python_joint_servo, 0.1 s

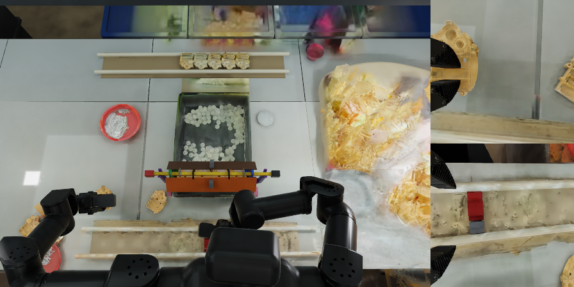R joints -56 -23 96 -122 -90 68 -41, 142 47 94, -3 30 -95, 100 -8 -5, 78. L joints -55 90 -99 -91 6 -1 -33, 289 541 67, 15 -8 -99, -99 -8 -14, 16. Camera 74 59 1389, 35 0 -94, 0 -100 0
right.servo_j([-0.972, -0.404, 1.679, -2.122, -1.567, 1.180, -0.721])
right.gripper.move(0.078)
left.servo_j([-0.963, 1.569, -1.728, -1.580, 0.101, -0.011, -0.570])
left.gripper.move(0.016)

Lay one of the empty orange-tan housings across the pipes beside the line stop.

right.servo_j([-0.994, -0.566, 1.650, -2.216, -1.529, 1.141, -0.629])
right.gripper.move(0.079)
left.servo_j([-0.949, 1.636, -1.746, -1.762, 0.131, 0.100, -0.499])
left.gripper.move(0.000)
